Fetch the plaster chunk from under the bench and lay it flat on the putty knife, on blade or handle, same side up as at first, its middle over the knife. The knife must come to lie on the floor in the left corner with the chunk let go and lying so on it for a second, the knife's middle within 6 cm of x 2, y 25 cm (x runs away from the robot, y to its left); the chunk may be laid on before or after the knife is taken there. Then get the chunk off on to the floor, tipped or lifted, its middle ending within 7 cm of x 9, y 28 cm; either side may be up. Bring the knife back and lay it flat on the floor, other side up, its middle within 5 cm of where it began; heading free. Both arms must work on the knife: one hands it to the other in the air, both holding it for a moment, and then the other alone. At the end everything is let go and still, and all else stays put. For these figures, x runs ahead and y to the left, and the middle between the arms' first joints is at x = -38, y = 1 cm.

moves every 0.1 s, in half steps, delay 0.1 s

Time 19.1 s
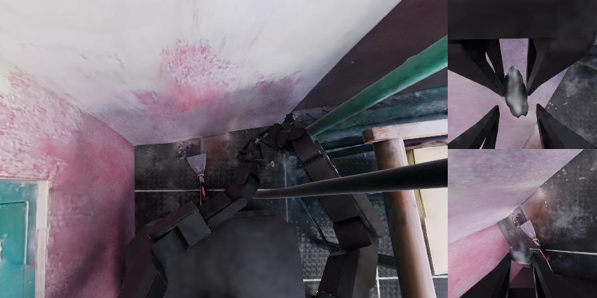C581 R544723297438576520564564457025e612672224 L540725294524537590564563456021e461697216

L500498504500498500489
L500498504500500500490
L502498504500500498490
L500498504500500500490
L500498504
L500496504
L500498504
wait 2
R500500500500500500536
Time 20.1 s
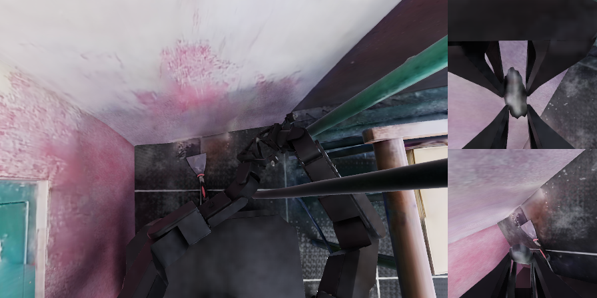C581 R544722297438576520564564457025e612672224 L540724294524537590564563456020e461697216

R500500500500500500536
R500500498500500500527
R500500498500500500508 L499508494
L497510494
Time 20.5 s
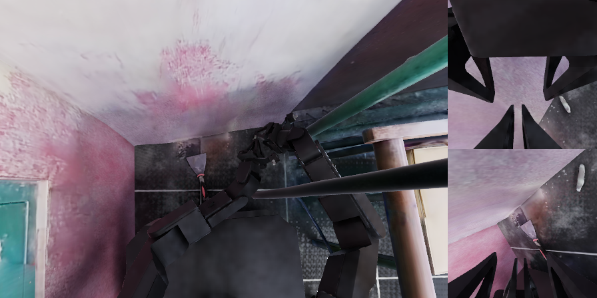C581 R544722297438576520564564456059e612672224 L541723295524536590564563457009e461696217

L496508496
L496506498
R514482497 L496508496
R529466492 L498506496
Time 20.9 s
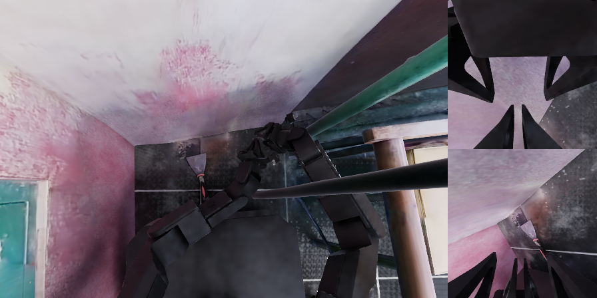C581 R544722296438576519564563456060e613671224 L541723295524536590564563457009e461696217

R537456493 L498506498
R547458496
R534470497
R522476498
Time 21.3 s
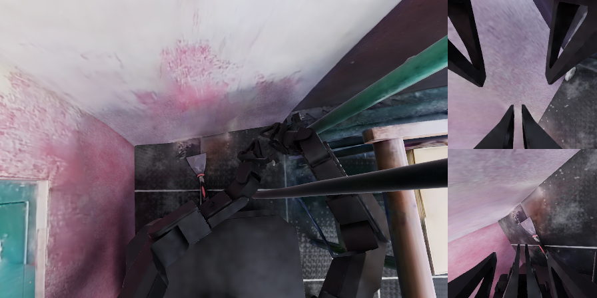C581 R549716295438576520564564457060e616669222 L541723294524537590564563457009e461697217

R516486499
R516490501
R514494501
R514494501
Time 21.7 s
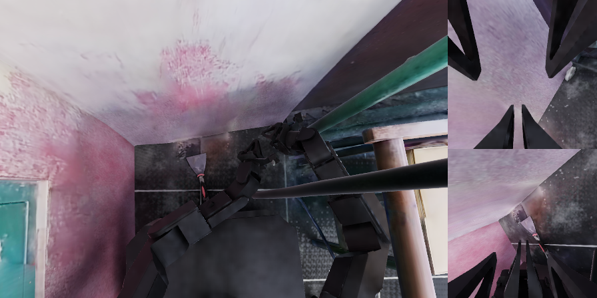C581 R549715295438576520564564457060e617668221 L541723294524537590564563457009e461697217

R512496501
R504496498
R502498500
hold
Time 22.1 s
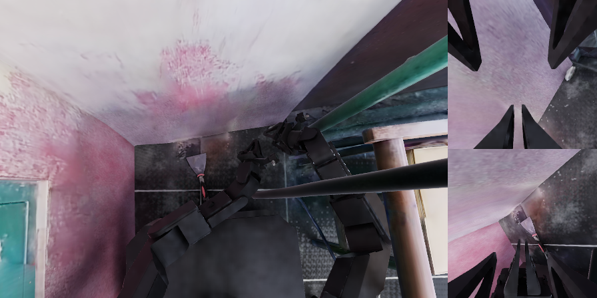C581 R550714295438576520564564457060e618667221 L541724294524537590564563457009e461697217

hold
hold
L465510483496512506539
L429520466491524511539
L404512468497526512525
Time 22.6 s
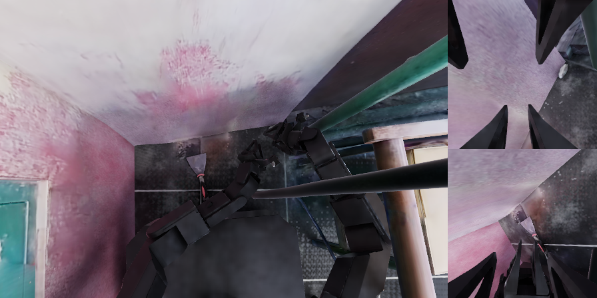C581 R551714295438576520564564457060e618667221 L537727291531542585558563448042e454697216

L414508473497522512505
L464488475500518504500
L494472481504516498500
L505474488502510496500
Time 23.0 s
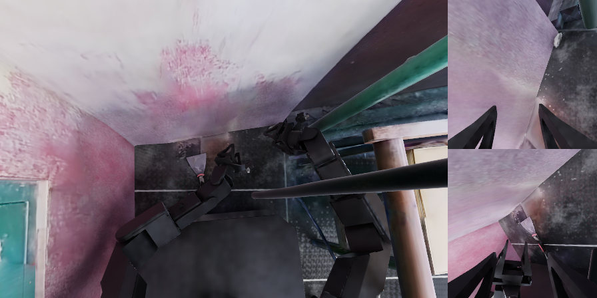C581 R551714295438576520564564457060e618667221 L523731286536548580547565440047e437696214

L504478498502504498500
L498484504
L502482504
L502482504
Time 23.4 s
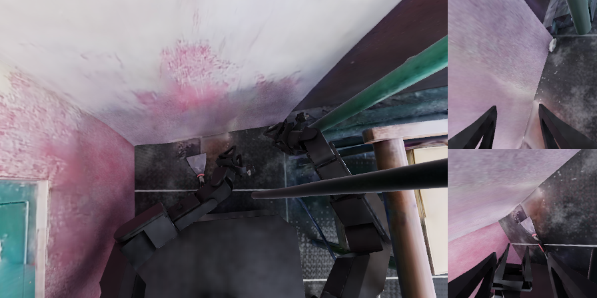C581 R551714295438576520564564457060e618667221 L523731285538548579547564439047e436696215

L502482504
L502486504
L502492502
hold
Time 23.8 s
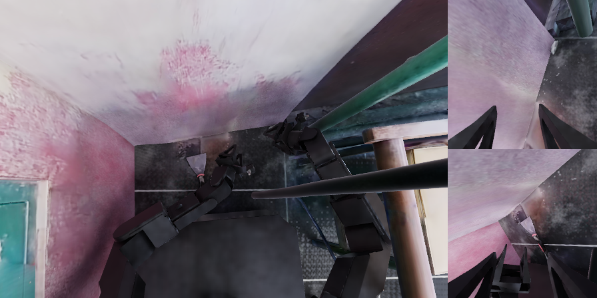C581 R551714295438576520564564457060e618667221 L524729286538547580547565440047e435696215

hold
L502498500502504500500e498498502
L510500501506510502500e500498504
L518502499511516507500e501496506
L528508498517526511500e505496510
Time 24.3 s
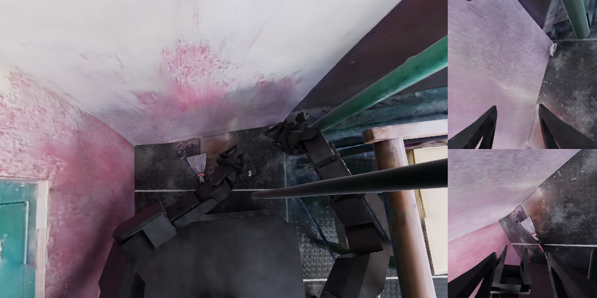C581 R551714295438576520564564457060e618667221 L525728286542545579543567439047e435695216

L537518493519534514500e507494513
L537534489517538517500e511492515
L540544481516546523500e512492519
L536556475514552525500e512490521
